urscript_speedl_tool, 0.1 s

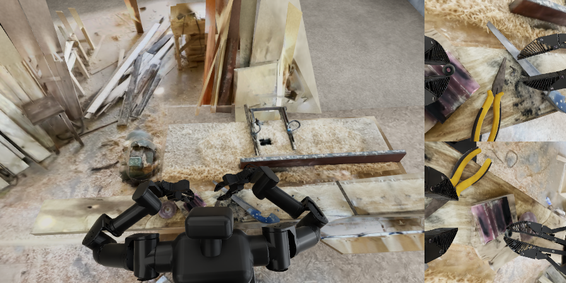R 1 1219 484, -66 73 -15, -34 -12 93, 39. L -147 1232 478, 55 83 12, 5 11 -99, 15. Camera 1317, -2 83 56, 100 3 0

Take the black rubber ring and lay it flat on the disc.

speedl(in_tool([-0.053, -0.032, -0.009, 0.42, -0.06, -0.30]), a=5) # right
rq_move(158) # right
speedl(in_tool([-0.122, 0.019, -0.066, -0.09, -0.32, -0.07]), a=5) # left
rq_move(255) # left
